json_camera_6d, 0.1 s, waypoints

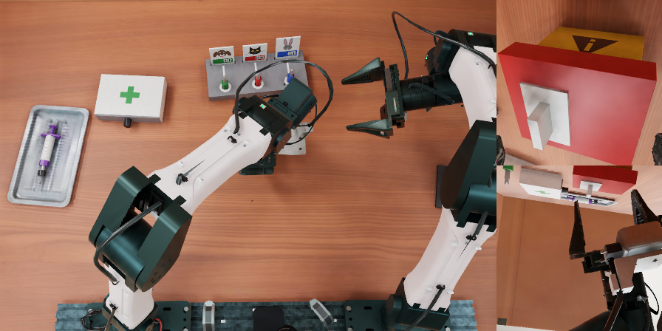R 190 -114 791, -94 12 32, 5 98 -21, 90. L 5 -47 868, -15 -1 99, 3 100 1, 83. Camera 897, -1 -32 -95
{"right": {"position": [0.190, -0.114, 0.791], "rotation": [0.342, 0.178, 0.923, 0.053, 0.977, -0.208], "gripper": 0.090}, "left": {"position": [0.005, -0.047, 0.868], "rotation": [0.988, -0.030, 0.149, 0.029, 1.000, 0.010], "gripper": 0.083}}

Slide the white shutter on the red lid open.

{"right": {"position": [0.191, -0.114, 0.791], "rotation": [0.342, 0.175, 0.923, 0.054, 0.977, -0.205], "gripper": 0.090}, "left": {"position": [0.002, -0.042, 0.879], "rotation": [0.985, -0.018, 0.172, 0.022, 0.999, -0.023], "gripper": 0.082}}
